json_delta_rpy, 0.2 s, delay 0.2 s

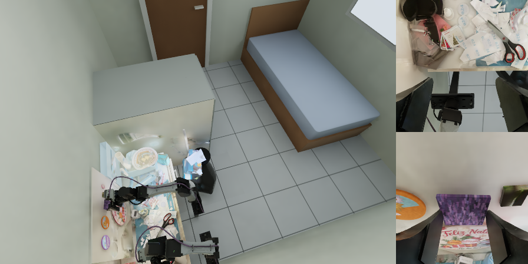R 541 -230 333, 98 -5 -21, -7 -99 -8, 58. L 275 110 317, 48 1 -87, -2 -100 -2, 87. Camera 76 157 1583, -15 -50 -85, -96 28 0

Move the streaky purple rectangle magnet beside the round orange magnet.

{"right": {"position": {"x": 4.9, "y": -0.3, "z": -0.4}, "rotation": {"roll": 0.0, "pitch": -0.2, "yaw": 0.0}, "grip": 0.20}}
